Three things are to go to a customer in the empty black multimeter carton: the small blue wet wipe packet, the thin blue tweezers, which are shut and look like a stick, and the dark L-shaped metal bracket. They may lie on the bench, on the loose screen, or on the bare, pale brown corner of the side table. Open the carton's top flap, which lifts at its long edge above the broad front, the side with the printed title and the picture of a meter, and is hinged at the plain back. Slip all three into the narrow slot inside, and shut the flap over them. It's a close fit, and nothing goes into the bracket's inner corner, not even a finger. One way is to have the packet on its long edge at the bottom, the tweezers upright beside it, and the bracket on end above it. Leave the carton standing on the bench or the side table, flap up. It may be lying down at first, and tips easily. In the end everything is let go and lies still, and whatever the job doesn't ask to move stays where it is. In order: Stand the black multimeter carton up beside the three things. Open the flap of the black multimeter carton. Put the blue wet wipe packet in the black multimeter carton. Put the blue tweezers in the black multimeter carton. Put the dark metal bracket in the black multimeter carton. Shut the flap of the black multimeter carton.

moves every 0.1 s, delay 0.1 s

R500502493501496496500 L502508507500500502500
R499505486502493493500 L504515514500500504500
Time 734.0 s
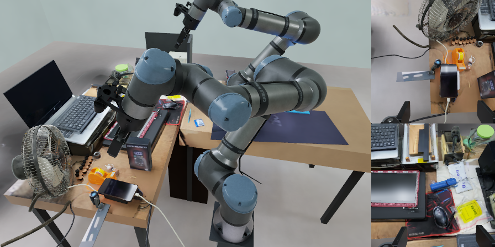C540 R487624550452587510523502597088 L451628372455588513521497598088

R499510467505483483500 L509533531501500509500
R498514452508476475500 L513549547502499513500
R498518438510469468500 L517563560502499517500
R498520430512464464500 L519572568503499519500
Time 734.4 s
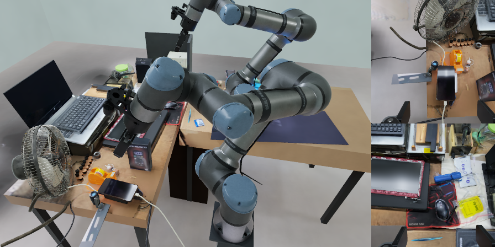C540 R487627542464593508508495600088 L453637380448585513520498598088

R498521426512462462500 L521577573503499521500
R498522424513460461500 L523579575503499522500
R498521424512460460500 L523578573503499521500
R498521424512461460500 L524575572503499521500
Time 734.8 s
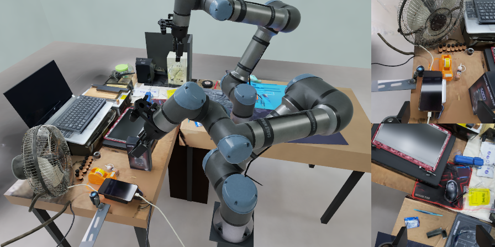C540 R486633524492599511473487595088 L457656398434574513520500598088

R499517435510467466500 L523569567503499519500
R499514446509473472500 L522564562503499518500
R500509464506481482500 L521558556503499516500
R500506478504488489500 L521554552503499515500
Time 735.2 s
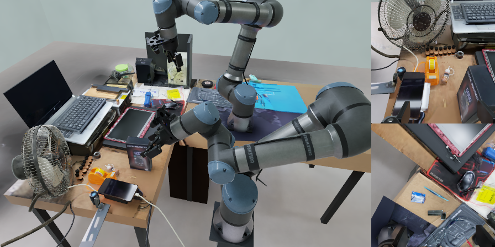C540 R486637509515597521446490583088 L461672414423563513519502598088

R500503488502494494500 L520552549503500515500
R500501494501497497500 L520551548503500514500
R500500497 L515558543502500513500
L511566539502500511500
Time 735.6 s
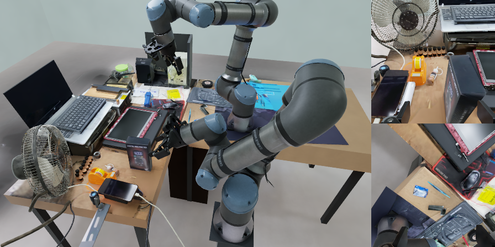C540 R486638507519595524441491580088 L464684425417553514518502598088

L506564528501500508500
L501561519501500506500
L500545511501500504500
L500529505
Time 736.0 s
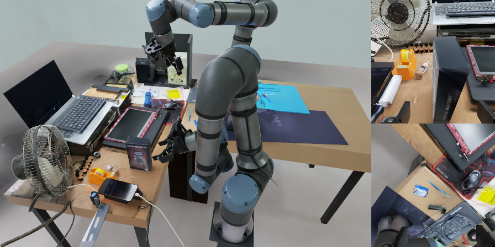C540 R486638506519595524440492580088 L465699432413548515518503598088

L500516502
L500508501
L500503500
hold
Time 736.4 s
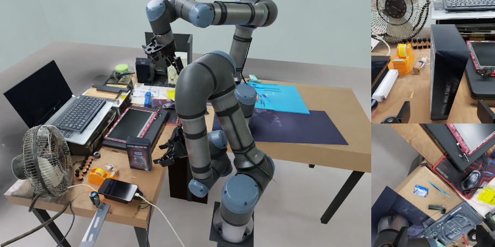C540 R486638506519595524440492580088 L465703432413547515518502598088

hold
hold
hold
hold
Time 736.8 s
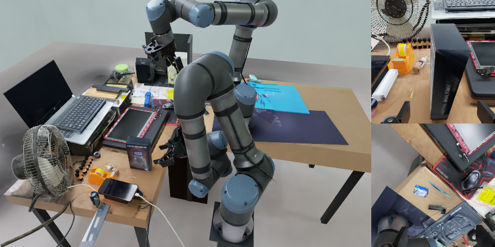C540 R486638506519595524441491580088 L465703432413547515518502598088

L494501504498497501500
L488501508495495502500
L472508510495494503484
L458515512494495503484
L455518510496496502484
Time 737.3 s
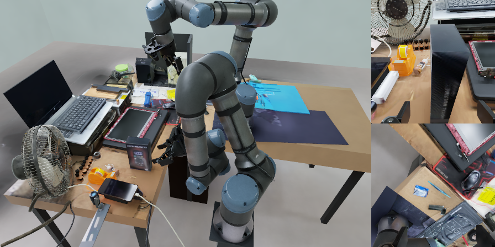C540 R486638506519595524441491580088 L460704434411545510514506599088

L457520508497498501490
L466517504
L475513503
L484508502500500500460
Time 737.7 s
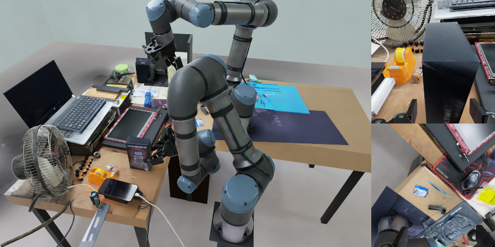C540 R486638506519595524441491580088 L451708436411545507512508599072

L491504501500500500460
L495502500500500500460
L497501500
L499501500500500500460
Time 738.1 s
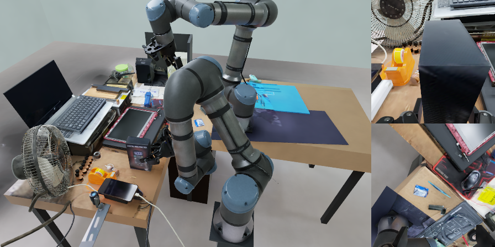C540 R486638506519595524441491580088 L448709436411545507512508599044

L499500500500500500471
L500501500500500500479
L500501500500500500479
L500501500500500500479
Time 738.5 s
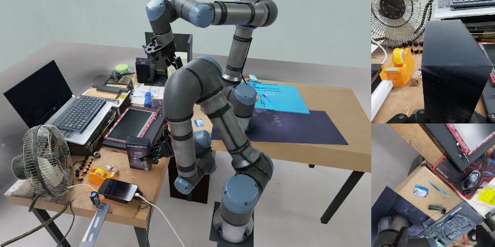C540 R486638506519595524441491580088 L448709436411545507512508599036

hold
R496503493500499499460 L500491500
R493506486501497497460 L500481500
R484514467502493493460 L505458507496503501490
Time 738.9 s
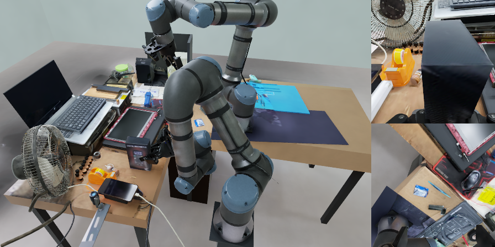C540 R486638506519595524440492580088 L448709436411545507512508599036

R475520451503490490490 L511437515492507503490
R468528437504487487460 L523440533483516507490
R464533428505485485460 L534449549474524511490
R469542436504486486460 L543464562468530514490
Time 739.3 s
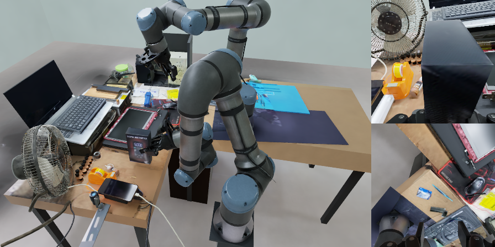C540 R480643494525592529433495574048 L451696441410543511520518596036

R476550447503488488460 L548476571464534516490
R487554467502492492461 L550483574462536516490
R495556482501495495474 L551487575462536516490
R501548493501497497488 L544491564467531514490
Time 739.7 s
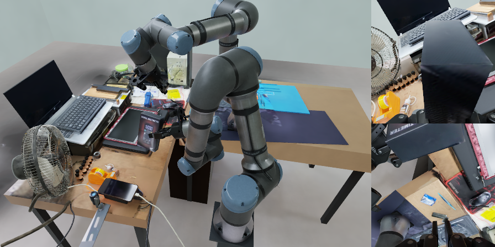C540 R475655482531589534426499567008 L462690458411537525541548577035

R503539499501498498493 L536494553473526512490
R503526501 L525496535482517508490
R502516501 L516498522489511505490
R501509501 L509499512494506503490
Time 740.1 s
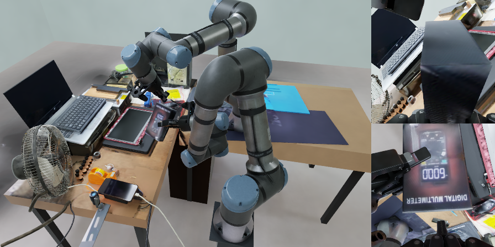C540 R476664482532588535425500566001 L469688470413536534550567556035

R500504500 L505500506497503501490
L503500503
L502500501
hold
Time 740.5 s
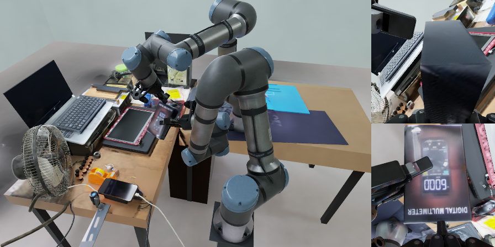C540 R476665482532588536425500566001 L470689472414536536550569552035

hold
hold
hold
hold
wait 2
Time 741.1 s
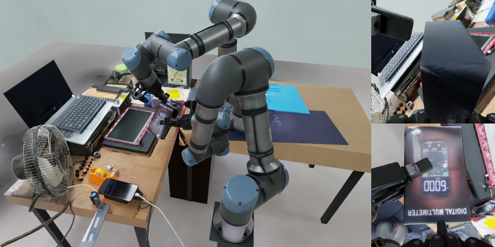C540 R476665482531588536425500566001 L471688472414536536551569552035

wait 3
R504505501
R507509502
R509511502
R509511502
R508508502
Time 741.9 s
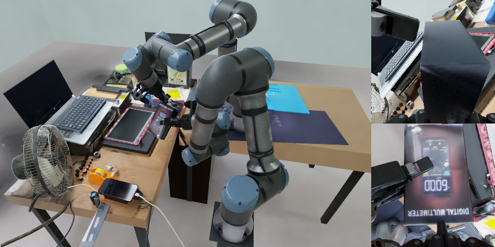C540 R477666482532588536425500566001 L471688472414536536551568553035

R506505503
R506501504
R506498505
R508496508
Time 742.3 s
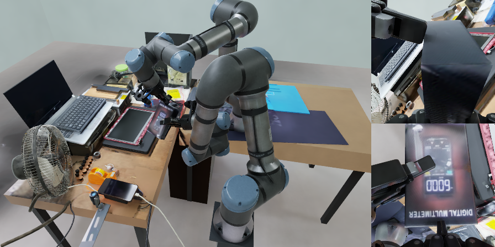C540 R478667483531588535425500566001 L471689472414536536551568552035

R510494510
R512493513
R514494515
R514496515
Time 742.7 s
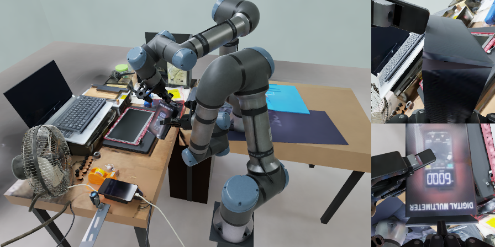C540 R480665485531588535425500566001 L471689472414536536551568552035

R513498514
R510499511
R507500508
R505501505
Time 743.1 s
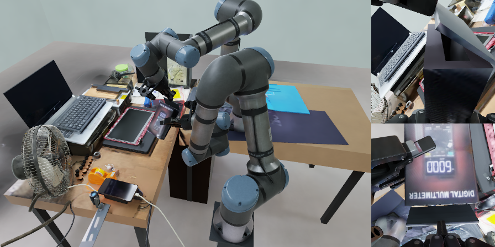C540 R483665488531588535425500566001 L471689472414537536551568552036

R503501503
R502501502
R501501502
R501501502
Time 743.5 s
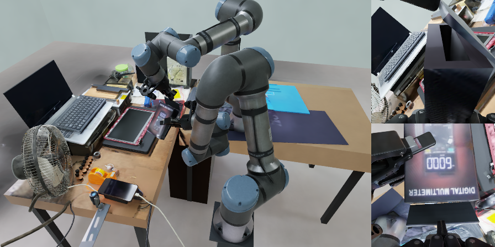C540 R483665488531588535425500566001 L471689472414536536551569552036

R501501501
R501501501
R501501501
R501501501
R498500497498501499500
R494499494497502499500
R490502489497502499500
R487506486
R490508490
R494509494
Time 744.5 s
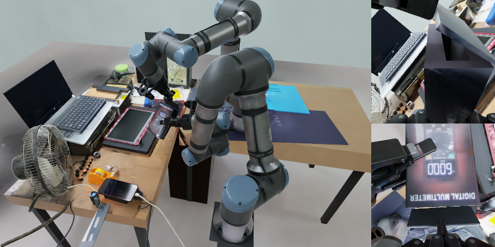C540 R481665486532589533426502567001 L471688472414536536550568553036

R503513504
R510517511
R517520518
R522520522 L499500500500500500478
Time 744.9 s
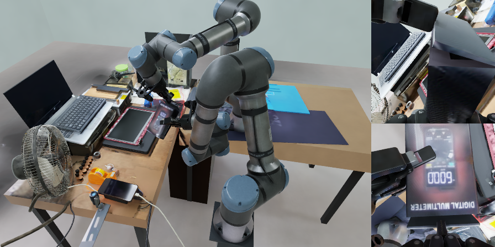C540 R481668486532589532426502567000 L471689472414536536551568552039

R522518521 L499500500500500500477
R520515519 L499499500500500500474
R514511513 L499499499500499500472
R510508508 L499498499501499501470
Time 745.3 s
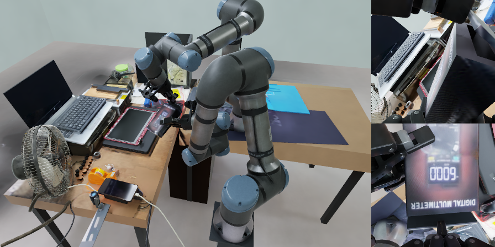C540 R486671491532589533426502567000 L471689472414537536551569552046

R506506504 L499498499501499501469
R502502503 L500501500500500500480
R501501502 L500503500499500500479
L500503500499500499479
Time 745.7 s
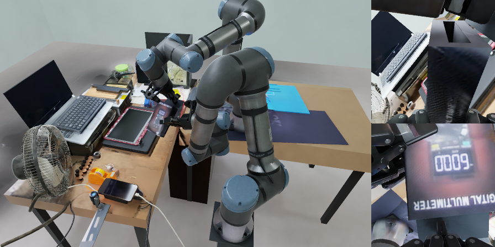C540 R487673492533589533426502567001 L470688472414535536550568553036

L500503500
L500502500
hold
hold
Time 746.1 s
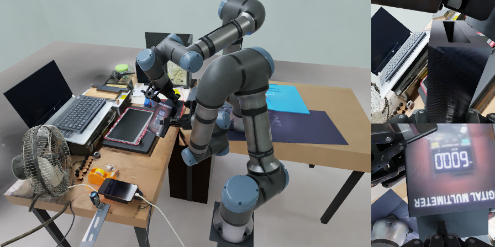C540 R487673492533589533426502567001 L470689472414536535550569553036

hold
hold
hold
hold
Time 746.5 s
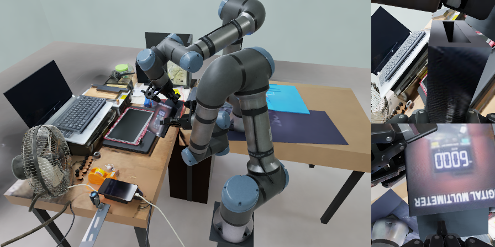C540 R487673492533589533426502567001 L471689472414537535551568553036

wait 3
R499491501497498499500
R498481503495497498500
R506465517493496498540
R514452530491497499540
R529479537491505505540
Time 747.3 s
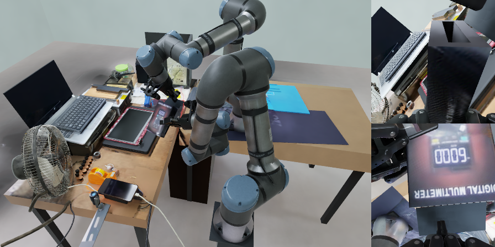C540 R487667495533590530425506565001 L470688472414536535550568553035

R542509540491514511540
R551541539491522516540
R556563537491527520540
R558575535491530522540
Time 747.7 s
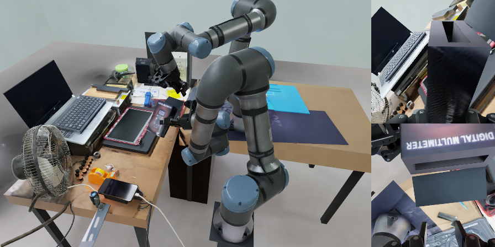C540 R497670504527594519432505573041 L470688472414536535550568553035

R559582534491531522540
R558586533491531522536
R557588532491531522523
R548587526493526518509
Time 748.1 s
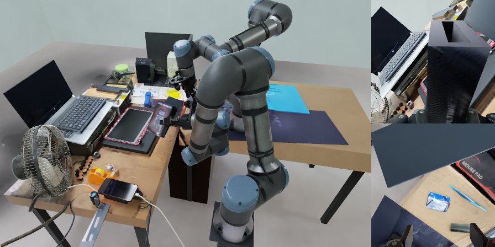C540 R511689513512599506453500588081 L470688472414536535550568553035

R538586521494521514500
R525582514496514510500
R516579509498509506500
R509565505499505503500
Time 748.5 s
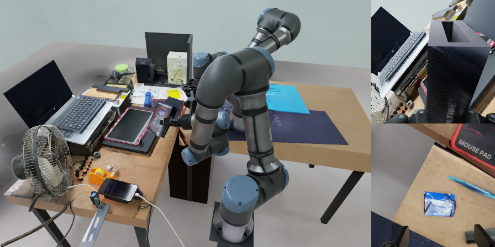C540 R520709518501600500468500595085 L470688472414536535551568553035

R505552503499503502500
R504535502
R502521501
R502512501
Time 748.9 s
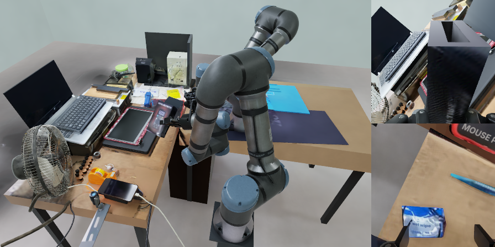C540 R521721518500600500470500596085 L470688472414536535551568553035

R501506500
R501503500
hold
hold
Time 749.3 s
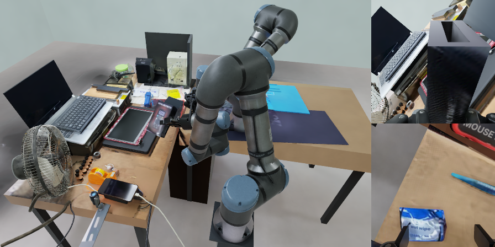C540 R521722519499600500471500596085 L470688472414536535551568553035

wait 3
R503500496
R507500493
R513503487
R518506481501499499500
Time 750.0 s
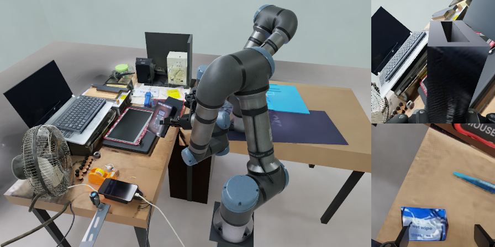C540 R522723517500600500471500596085 L470688472414536535551568553035

R516510484
R512513488
R507512494
R503510497
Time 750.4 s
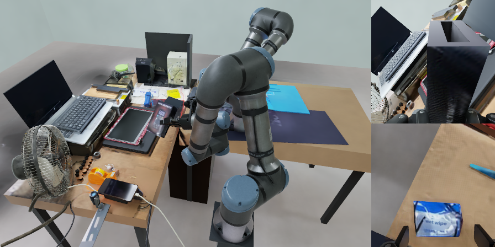C540 R526725514500600500470500595085 L470688472414536535551568553035

R501506499
R500504500
R499502500500500500472
R499501500500500500472
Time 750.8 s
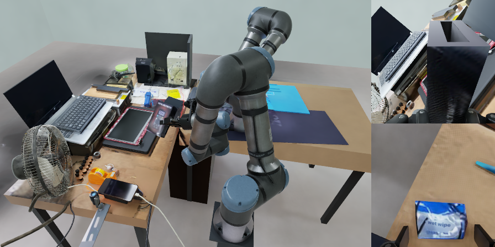C540 R526727513501600500470500595085 L470688472414536535551568553035

R499500500500500500472
hold
R500500500500500500483
R500500500500500500492
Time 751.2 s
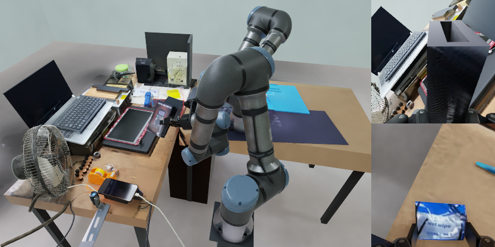C540 R526727513501600500470500595065 L470688472414536535551568553035

R500500500500500500492
R500500500500500500492
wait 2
R500488500 L500501499503502501490
R500477500 L500502498505503502490
R495451499502498497490 L500504496508505503490
R490428499504495493490 L499505495509505503490
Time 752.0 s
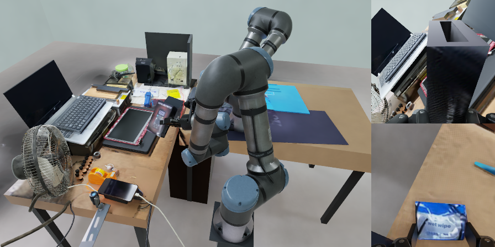C540 R526724513501600501470500595065 L471688472414534538551567554035

R479411498510489484490 L500504496507504503490
R470400498514483477490 L500503497505503502490
R462396497518479470490 L500502498503502501490
R456394495521476466490
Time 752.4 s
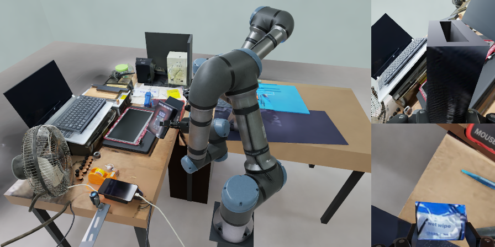C540 R521702513514598511460496592065 L470689471415530543551565556035

R452394493522474463490
R450394490523474462490
R447395486523474462490
R446396483523474462490
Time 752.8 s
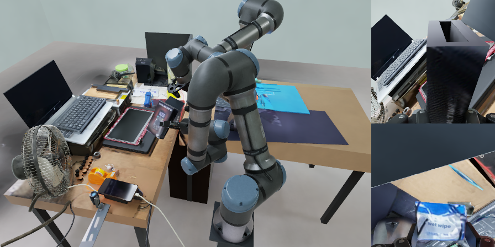C540 R509676511537586534440494580065 L470689471415530543551565556035

R440415468518479470490
R435434453513484477490
R442472451508490486490
R450505454504494492490
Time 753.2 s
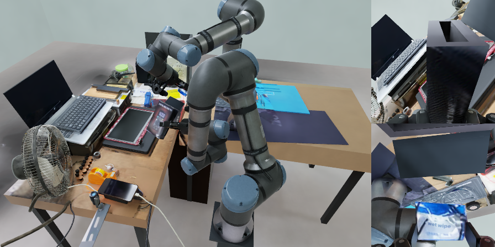C540 R495657503549569553427499568065 L470689471415530543551565556035

R464523465502497496490
R475530474
R484524483
R491516490
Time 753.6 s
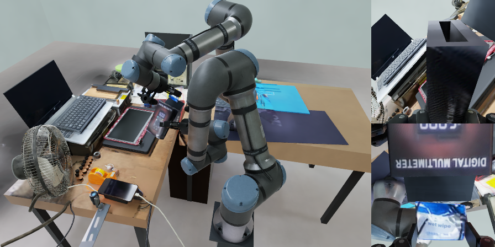C540 R487662494550566556425500566065 L470690470415530543551565556035

R495509494
R498504497
R499502498
hold
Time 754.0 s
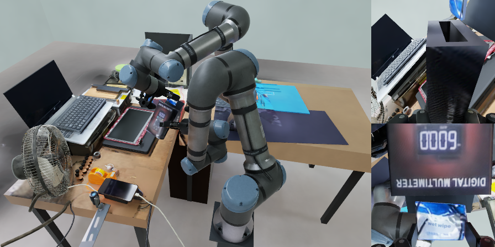C540 R485664493550566556425501566065 L470690470415530543551565556035

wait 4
R499500499
R498500499501500500490
R496501497502499500490
R494501495503498500490
R493504494503498500490
R492507493503498500490
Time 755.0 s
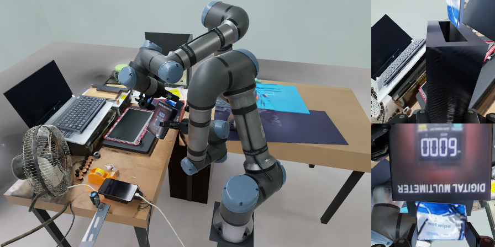C540 R484665492549566557424499565065 L470689471415530543551565556034

R490512491
R489516490
R490515491
R492512493
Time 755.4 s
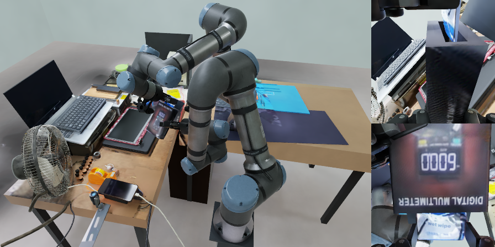C540 R482667490548565559424498565065 L470689471415530543551565556034

R495508495500500500515
R497505497500500500515
R498503498500500500515
R499501499500500500515
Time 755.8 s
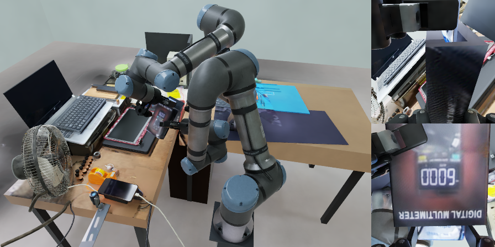C540 R481669488548565559424498565069 L470689471415530543551565556034

R500501500500500500510
hold
hold
hold
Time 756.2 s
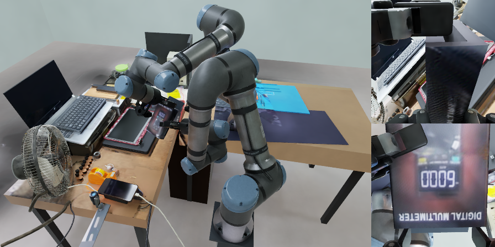C540 R481670488548565559424498565080 L470689471415530543551565556034

hold
R504490505
R508480508
R519470526495498503460
R529463542489496506460
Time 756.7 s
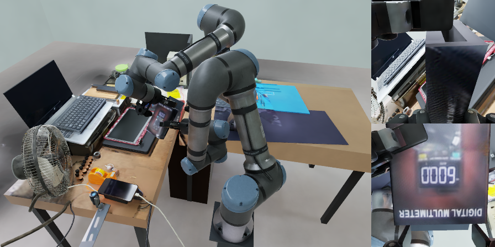C540 R482667489548565559424498564080 L470689471415530543551565556034

R533488559479491512460
R535516570471488518490
R534543577465483521460
R533561580462480522473
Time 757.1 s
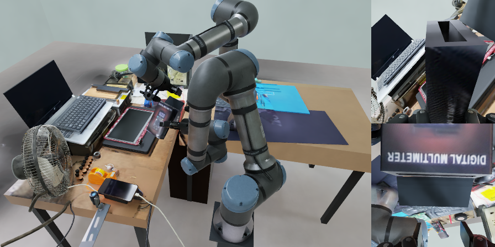C540 R490665504537579548419502559040 L470689471415530543551565556034

R533570581462476520487
R532574581464472519487
R533576580466468517494
R533577579468465515500
